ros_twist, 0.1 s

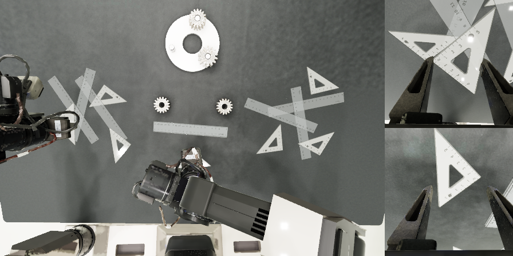R 201 -1 35, 1 2 -100, 100 8 1, 64. L 311 320 73, 1 3 -100, -2 -100 -3, 53. Camera 380 -3 563, -16 1 -99, 1 -100 -1

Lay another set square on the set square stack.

right_twist: {linear: {x: 0.089, y: -0.126, z: 0.065}, angular: {x: -0.02, y: 0.04, z: -0.24}}
right_gripper: {position: 0.065}
left_twist: {linear: {x: -0.096, y: -0.302, z: -0.001}, angular: {x: 0.01, y: -0.03, z: -1.40}}
left_gripper: {position: 0.041}
